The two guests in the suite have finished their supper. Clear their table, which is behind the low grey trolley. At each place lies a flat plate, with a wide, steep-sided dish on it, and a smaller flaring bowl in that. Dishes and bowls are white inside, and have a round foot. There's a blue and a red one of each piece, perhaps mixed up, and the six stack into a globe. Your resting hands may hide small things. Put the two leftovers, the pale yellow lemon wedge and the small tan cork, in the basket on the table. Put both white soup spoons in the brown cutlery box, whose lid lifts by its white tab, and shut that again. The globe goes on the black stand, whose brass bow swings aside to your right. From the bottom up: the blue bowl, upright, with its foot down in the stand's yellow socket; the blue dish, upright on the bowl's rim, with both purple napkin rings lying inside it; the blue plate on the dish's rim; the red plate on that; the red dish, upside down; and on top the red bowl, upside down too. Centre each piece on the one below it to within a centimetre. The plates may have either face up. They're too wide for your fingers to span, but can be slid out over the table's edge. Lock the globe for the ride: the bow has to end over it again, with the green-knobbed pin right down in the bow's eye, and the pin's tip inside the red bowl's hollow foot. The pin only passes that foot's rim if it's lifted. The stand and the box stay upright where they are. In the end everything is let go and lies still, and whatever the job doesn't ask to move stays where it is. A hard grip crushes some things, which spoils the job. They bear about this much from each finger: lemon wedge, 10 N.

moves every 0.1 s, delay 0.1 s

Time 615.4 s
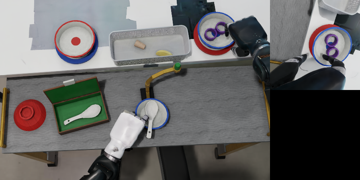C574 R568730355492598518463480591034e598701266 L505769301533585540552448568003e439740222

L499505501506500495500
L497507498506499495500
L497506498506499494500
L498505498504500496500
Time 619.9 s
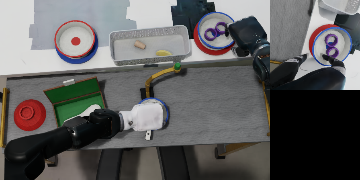C574 R568730355492598518463480591034e598701266 L510769305498592540599506491034e432710268

L501499501
L501499501
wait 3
L501502501
L501504502
L500506502500500500505
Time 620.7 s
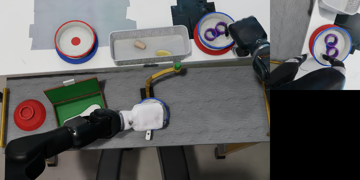C574 R568730355492598518463480591034e598701266 L511770306498592540599505492035e432710268

L499507502500500501505e505495505
L499506501e504493506
L500505501
L500506501
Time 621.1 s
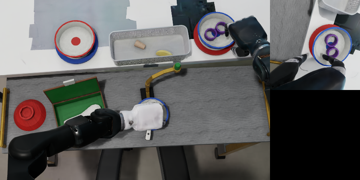C574 R568730355492598518463480591034e598701266 L511772306498591541599506491037e434709269

L500505500
L499505499
L500505499
L499504499e502497503
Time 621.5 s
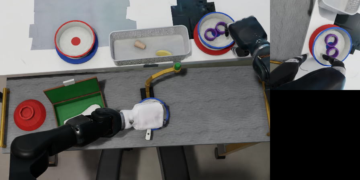C574 R568730355492598518463480591034e598701266 L511773307498591541599506492037e435709270

L499503498e501496503
L499503498
L499502499
L499502499
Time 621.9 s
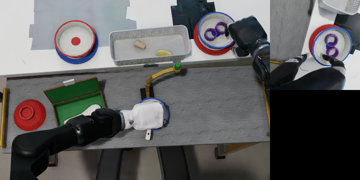C574 R568730355492598518463480591034e598701266 L511773307498591541599506492037e435709270

hold
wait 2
L499501499500500500460
L499501499500500500460
L500500500500499500484
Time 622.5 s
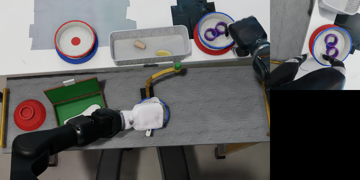C574 R568730355492598518463480591034e598701266 L511774307498591541599506491000e435709270

hold
hold
hold
hold
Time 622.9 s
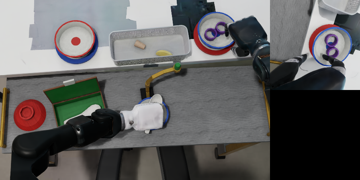C574 R568730355492598518463480591034e598701266 L511774306498591541599506492000e435709270

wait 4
L500500500500500500514
L500499500500500500508
L500499500500500500516
L501498500500500499512
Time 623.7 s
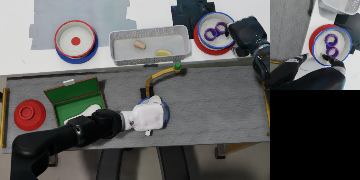C574 R568730355492598518463480591034e598701266 L511774306498591541599506491009e435709270

L501498501500500500519
L501498501500500500515e502494505
L501496502500500500516
L501495503501501500511
